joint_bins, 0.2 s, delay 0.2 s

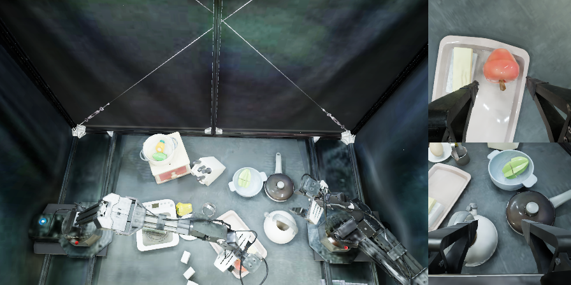R joints -57 -64 72 35 47 -46, 99 -297 137, 26 66 -70, 91 -42 -6, 59. L joints -5 35 -17 -15 51 39, -97 -100 69, -24 -33 -91, -79 61 -1, 59. Camera -222 1 1247, 44 0 -90, 2 -100 2

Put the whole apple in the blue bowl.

128 128 128 128 128 128 255 127 131 127 128 126 128 255
